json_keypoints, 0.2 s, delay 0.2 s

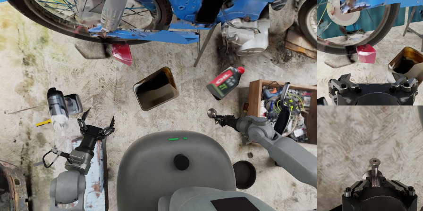R 284 -255 40, 20 24 -95, -27 95 18, 15. L 310 331 255, 79 -23 -56, -28 -96 0, 97. Camera 298 201 1021, 5 -13 -99, 0 -99 13
{"right": {"points": [259.7, -283.9, 154.0, 288.8, -271.7, 37.0, 279.3, -238.6, 43.3]}, "left": {"points": [214.8, 358.4, 322.5, 293.9, 274.7, 255.1, 326.3, 386.7, 254.9]}}

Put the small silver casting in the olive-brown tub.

{"right": {"points": [276.1, -235.0, 219.3, 306.0, -209.6, 105.4, 301.4, -190.7, 110.2]}}
